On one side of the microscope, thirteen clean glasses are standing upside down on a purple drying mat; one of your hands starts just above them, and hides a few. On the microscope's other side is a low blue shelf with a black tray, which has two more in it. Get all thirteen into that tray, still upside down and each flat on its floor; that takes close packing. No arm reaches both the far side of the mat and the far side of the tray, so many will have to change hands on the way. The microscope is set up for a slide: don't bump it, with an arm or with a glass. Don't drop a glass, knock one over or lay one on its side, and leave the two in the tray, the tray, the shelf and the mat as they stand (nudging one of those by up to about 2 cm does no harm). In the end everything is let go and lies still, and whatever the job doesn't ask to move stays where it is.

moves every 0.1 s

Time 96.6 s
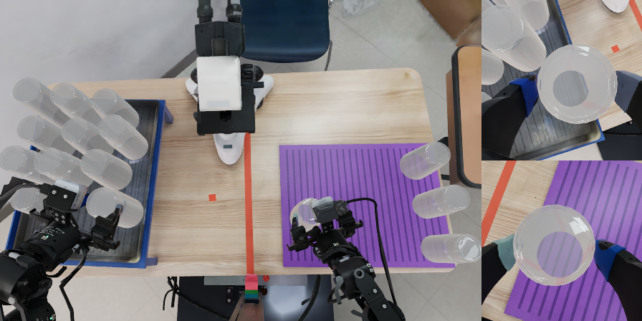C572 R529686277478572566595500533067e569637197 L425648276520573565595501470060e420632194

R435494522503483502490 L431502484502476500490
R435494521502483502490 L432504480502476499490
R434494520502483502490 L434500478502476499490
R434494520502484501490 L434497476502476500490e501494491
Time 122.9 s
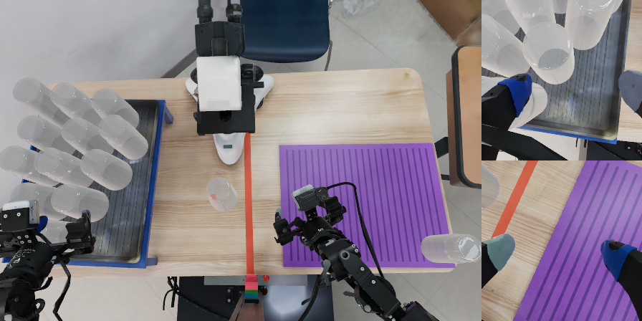C572 R527688280476575561593501536082e574636207 L412649272494571570600501508075e426632186

R575495486498522498500 L556529520500523498500e495499504
R576494486498523498500 L556532517500521498500
R576493486498523498500e509471471 L557532515502519498500
R576493484498523498500e502475472 L557531515503516498500
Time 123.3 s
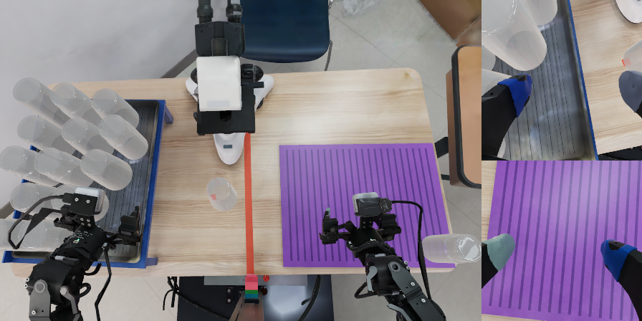C572 R557684276497576565600501504082e580623196 L433660280514568572598502479075e425633189

R575491482499523498500 L558530514503514497500
R575490480500521498500 L558530513503512497500
R574486477502519498500 L558529513503510496500
R573485473503518498500 L559528512503509496500
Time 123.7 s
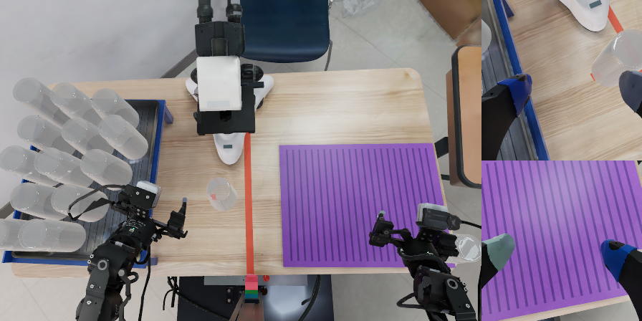C572 R582679271514575565598501479082e579616187 L453669285527564572593502464075e428639195

R571488470503516497500 L555525512502507497500
R571491469502515497500 L553524511501506496500
R561498471501514498500 L543520510501504497500
R552502474501513499500e491509495 L535518507501503498500
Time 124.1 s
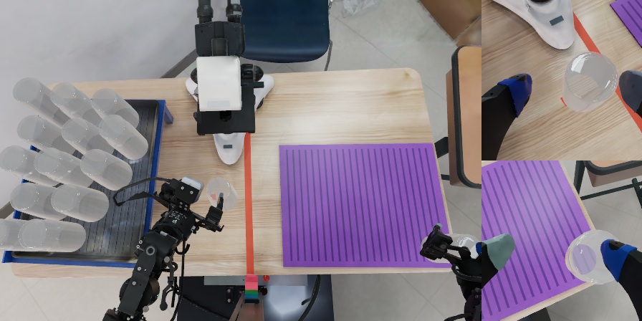C572 R610675260530570564591499458082e575614181 L474678291535559573589501455075e436647202

R534504481501509500500e492511498 L523512504
R522504488501507500500 L516509501499501499500
R510502495 L507505500
R503502497 L503503499
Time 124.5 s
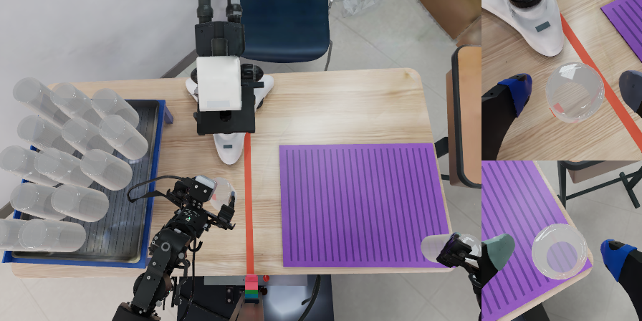C572 R617676256535570562587500451082e573616181 L479680292537558572589501454075e440649204

R500502498 L501502499
R500501498 L501502499
R500501498 L501502499
R500501498 L501502499
R500501498
hold
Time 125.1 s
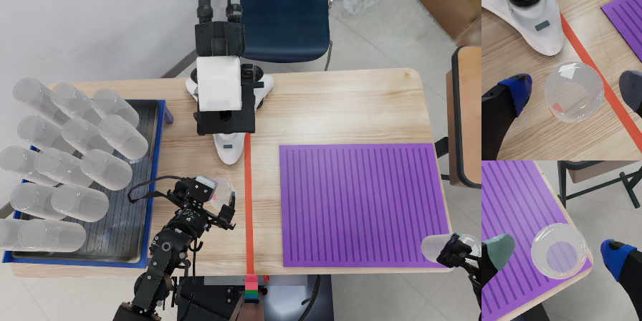C572 R617676256535570562587500451082e573616181 L480681292537559572589501454075e440649204

hold
hold
R501507499 L500507500500500499512
R501513499 L500514500500500500512
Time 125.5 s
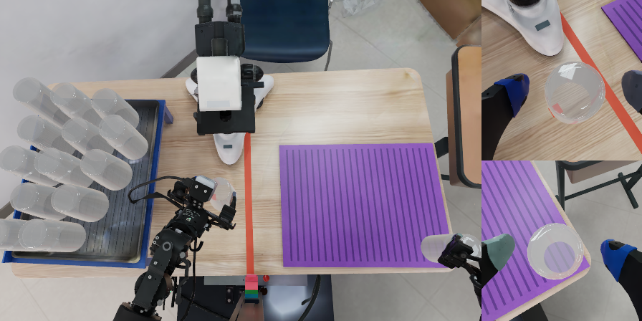C572 R618677256536570562587499451082e573617181 L479682292537558572589500455083e440649204

R500520499 L499522499500501500507
R499524501 L500526499
R500520501 L499522499
R499513501 L501515499
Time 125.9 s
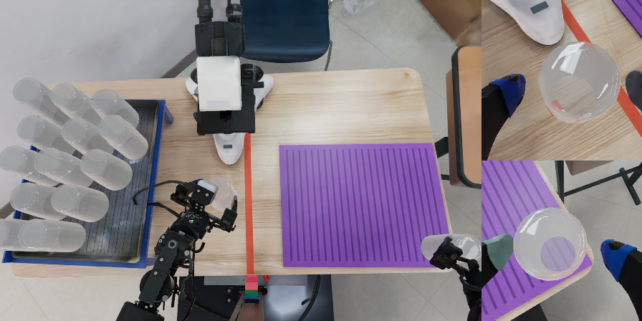C572 R619685255536570562587500450082e573620183 L479691292537558572589500455086e441650205

R500505502 L501506500
R499502502
R500500502
R499499502
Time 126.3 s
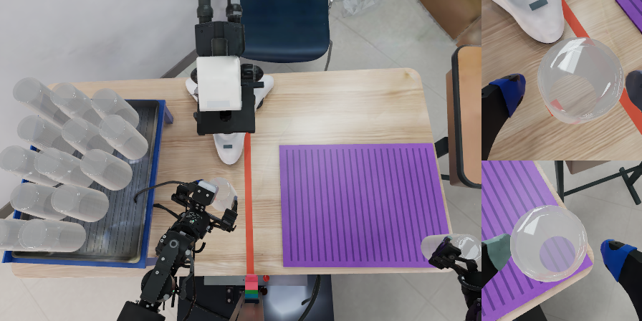C572 R619686255536570562587500450082e573621183 L479692292537558572589500455086e441650205

R499499502
R500499502
hold
R499500501500499500463 L500499501500500500463
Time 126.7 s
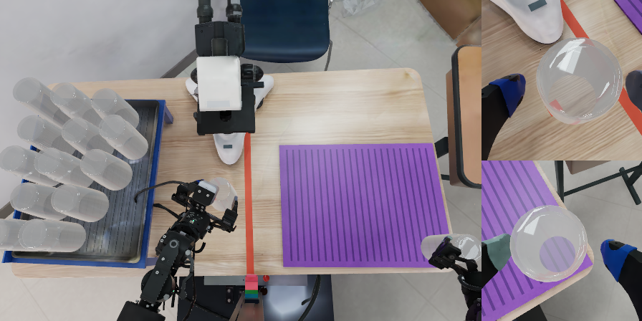C572 R619686255536570562587500450076e573621183 L479692292537558572589500454080e441650205

R499500501500499500463 L500499501500500500463
R500499501500500500476 L500499500500500500476
R501499500500501500487 L499499500500499500484
R499494500500498500487 L499496500500500500484
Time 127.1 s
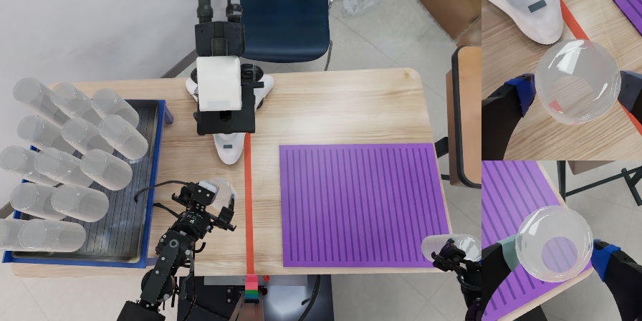C572 R618686255535570562587500451060e573621183 L479692292537558572589500454067e441650205

R496488501500496500487 L499493499499501500484
R478482510500491500490 L494482498500502500490
R463476519501487500490 L490471498501503500490
R445481525502482500490 L480460498503504500490
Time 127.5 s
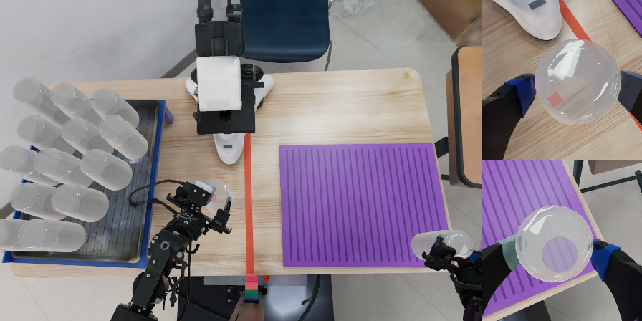C572 R608681259526571565593500463060e574617181 L477686289540561568587499451067e437648203

R437488525502481499490 L476453497504504499490
R432496524502481500490 L472451495503503500490
R430500524501481501490 L471451494503503500490
R431500524501482501490 L471450493504502500490
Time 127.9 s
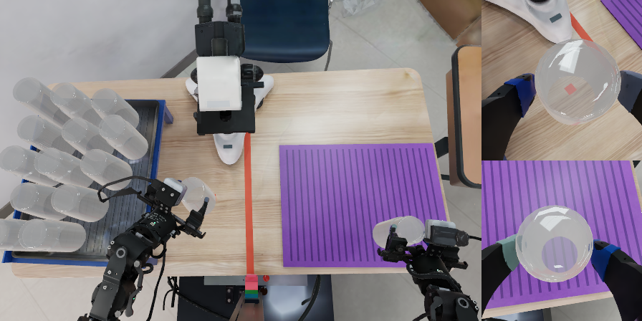C572 R585681265511572568599499484060e574617181 L467672287543561567585498448067e428642200

R430496527503481501490 L470452492503501501490
R430495525503481501490e504517517 L470457491503499501490
R430496522502482501490e503520521 L468463492503498501490
R429495521502482502490 L463473490502494501490
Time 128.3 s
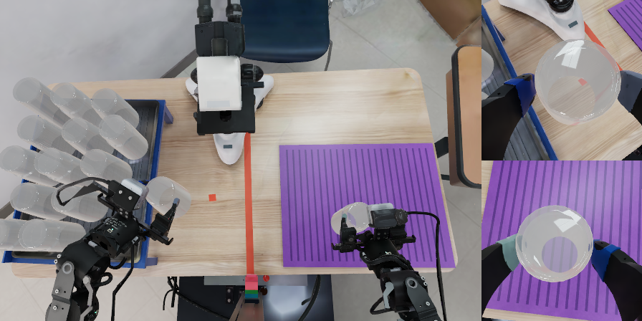C572 R555682274492572568599500512060e576624189 L452655283541559570587499450067e422634194

R428494519502481502490 L457481489501490501490
R428494519503480501490 L453489485501486501490
R428494519503481502490 L451493483501484500490
R428493520502482502490 L452498479501480500490
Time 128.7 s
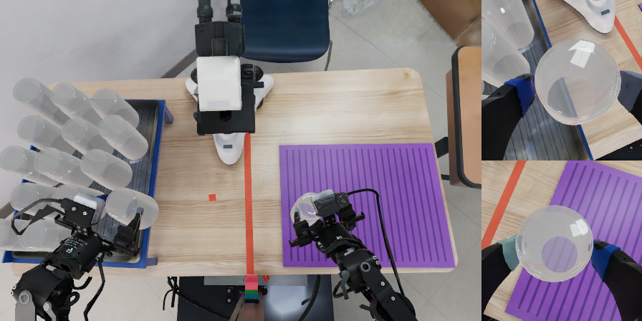C572 R529682279474573564593500537060e573635202 L434652276526560576595500468067e426630184

R428494519502482502490 L453500476501478500490
R427493520503482502490 L461503475501478500490
R427493519502483502490 L467505477502480500490
R429493517502485502490 L476506481502483500490
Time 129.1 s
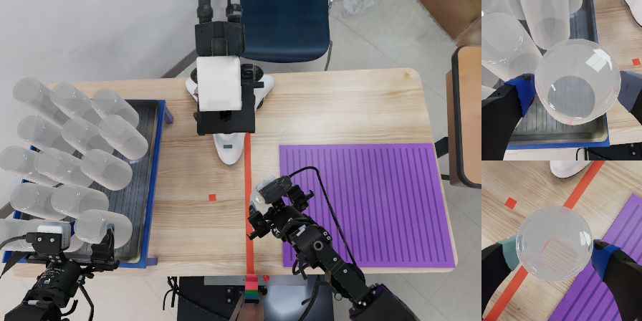C572 R501682285460572556582501558060e561646216 L419655266503561579600500496067e438630175

R431493517502486502490 L481504485502485500490
R441497513502489502490 L487502490501490500490e511496493
R451499512502491502490 L492499495502494501490e506496495
R467500508501494501490 L497497499502498501490
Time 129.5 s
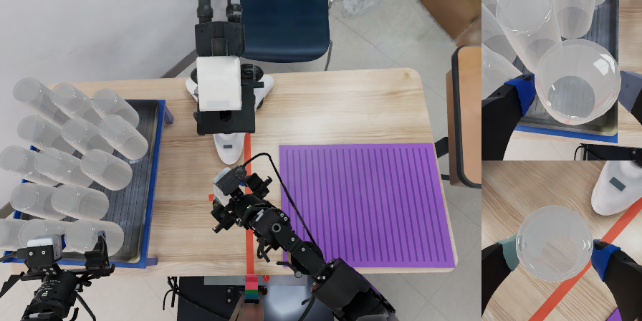C572 R481683289452572550573501569060e548650226 L414657262493560580600501509067e443629173

R478498507502496501490 L499497501
R488496505502498502490 L500496502
R493495503 L500496502
R495494502 L500497502
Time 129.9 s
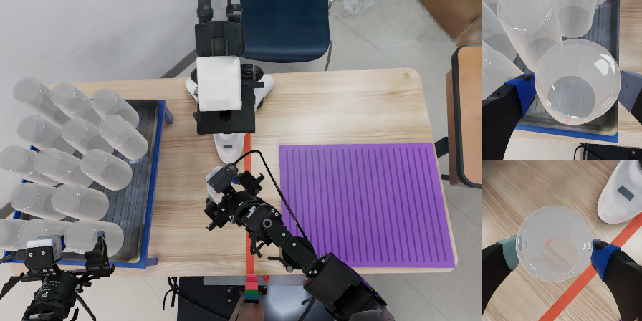C572 R478684290451572549572501570060e545650229 L414657262493560580600500509067e443629173

R495493502 L500497501
R495493502 L500497501
R496494502 L500497501
R497496501 L500498501
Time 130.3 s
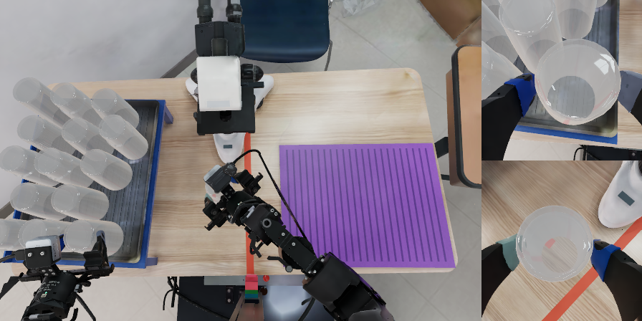C572 R477683291450571550571501570060e545650229 L414656262493559580600500509067e443629173

R499498501
hold
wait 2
R500504500 L499505501
R500509500 L498511503
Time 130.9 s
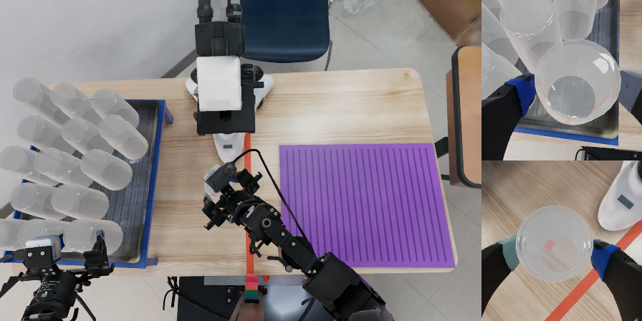C572 R477682291449570551571501570060e545650229 L414656263492559581600501509067e443629173

R501515498 L499517502
R501518496 L499517501
R501514496 L501513500
R501510496 L501509500
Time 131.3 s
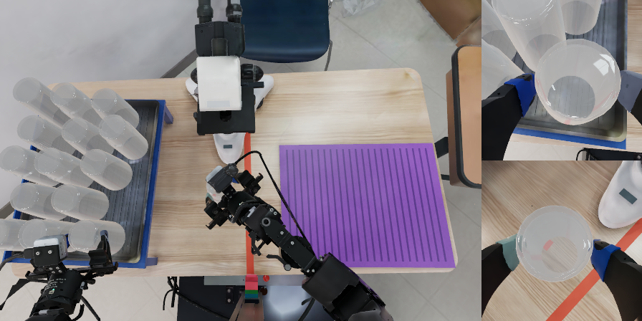C572 R477686292450570551572501570060e545650228 L413662263492559580600501510067e444631174

R500506497e504499503 L501505500
R500505497e503499503 L501502501
R502504499 L500502500
R503503500
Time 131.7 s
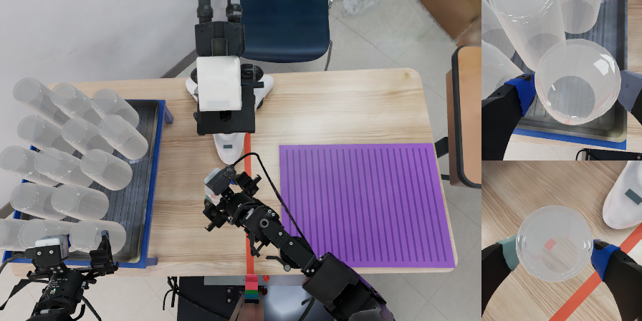C572 R476687291449570550570501571060e545650229 L413662263492559580600501510067e444631174

R503503500
R503503500
R502503499
R501502499
R501502499
R501502499
R501502499
R501502499
hold
R501501499500500499528 L500500500500500500516
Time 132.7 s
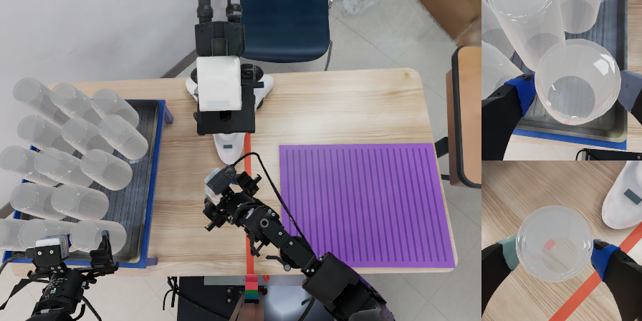C572 R476687291449570550571501571060e545650229 L413663263492559580600501509067e444631174

R500500499500500499528 L500500500500500500516
R503500496500497499520 L500497501499503504513
R506499493501495498500 L500495502498506507500
R515497489501494499500 L502485508499510510500
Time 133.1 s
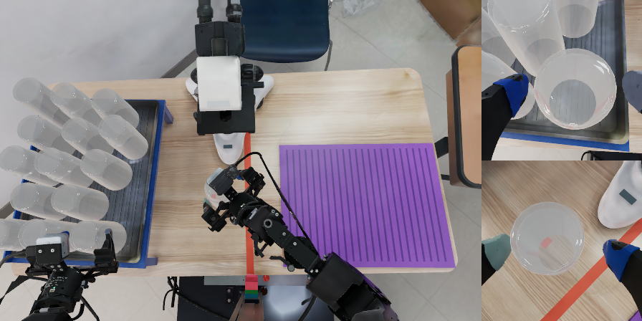C572 R479686291448569550569498573086e548649228 L414660265494558581600505504081e442631175

R521494486500494500500 L504476514500513512500
R534494490499496501500 L514476521501510502500
R543491496 L523481525501506491500e474498513
R551489503500501500500 L537496529500509491500e475503519
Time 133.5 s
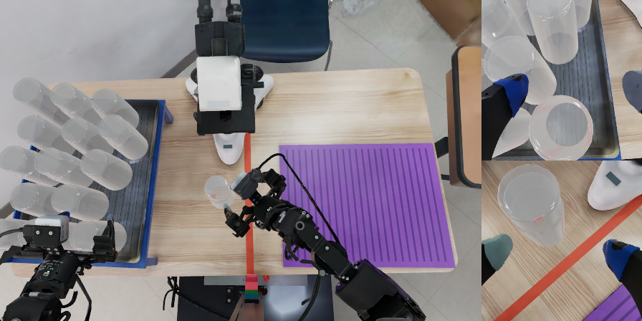C572 R492683288445569547565500576086e560645225 L420652273505556583600504491081e433631179

R552488503 L550511530497515494500
R553488505500502499500 L560522526493517498500
R553489505500503498500 L561525522492517502500
R547490505500503499500 L565529517492514502500
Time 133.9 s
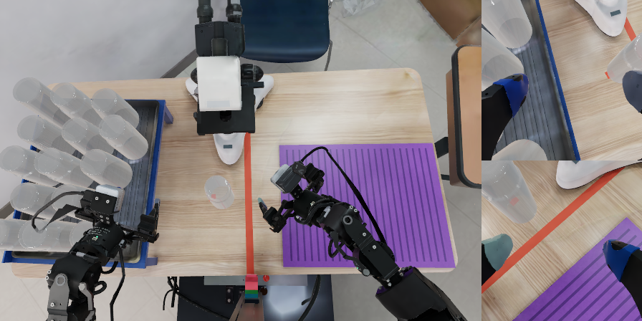C572 R512678290446569549568501574086e573637221 L443660284523562575595501470081e425635192

R543491504500503498500 L564531515492511502500
R534493502500503498500 L564532513491510502500
R527494501 L562530513491508503500
R516497500499501499500 L554524511492506503500
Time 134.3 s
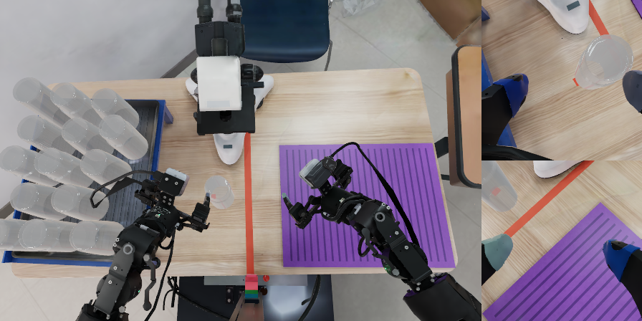C572 R525675292449569551570500571086e579631218 L468672289529571564591501458081e429644207

R512499500 L545520509492505502500
R505501498 L528514506494503502500
R502501498 L518510503496501502500
R500501498 L507506500
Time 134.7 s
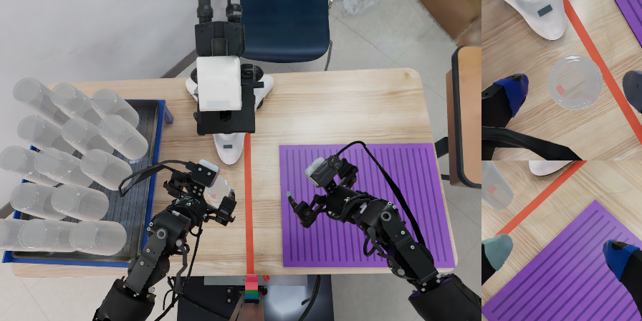C572 R527674292450569551571499570086e580630218 L479676292530575559589501454081e436649216

R500501498 L502504499
R500502498 L498503499
R500502498 L498503499
L498502499
L498502499
L499502499
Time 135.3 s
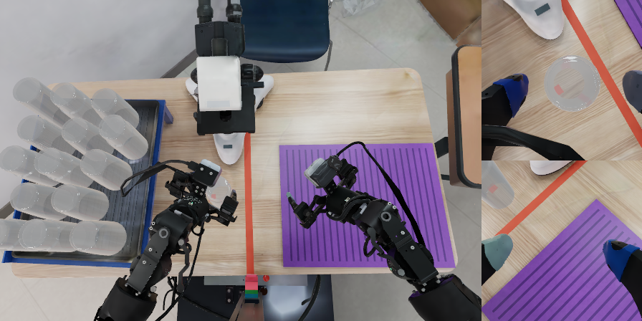C572 R527674292449570551571500571086e580630218 L479677292530576558589500454081e436649216

hold
hold
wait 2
L499507500
L499513500
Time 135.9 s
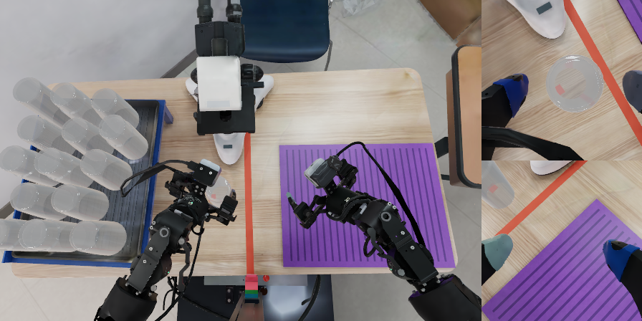C572 R527674291449570551571500571086e580630218 L478678292529576559589501455081e436649216

L499520500
L500526498
L500522498
L501515498
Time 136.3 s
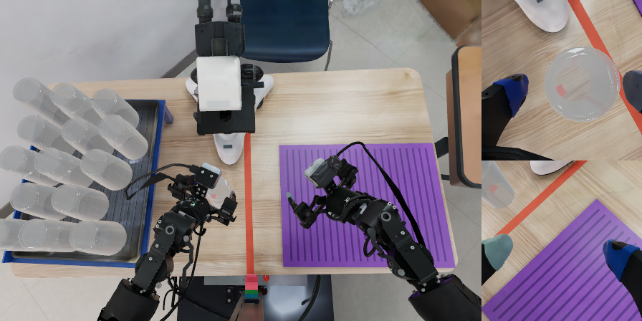C572 R527674291449570551571500571086e580630218 L478686293528576559590501456081e437650215

L502506499
L501502499
hold
hold
hold
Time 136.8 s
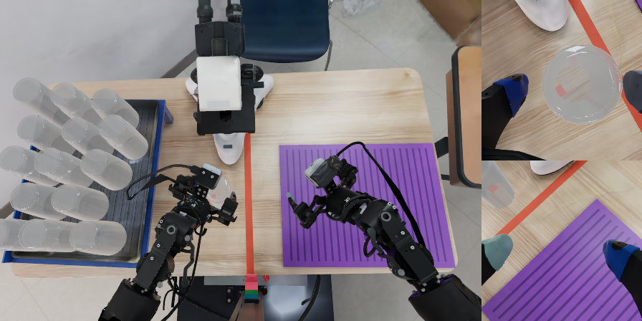C572 R527674291449570551571500571086e580630218 L478687292528576558589501455081e437650215

L501500500500501499464
L501500500500501499464
L500500500500500500476
L499500500500500500486
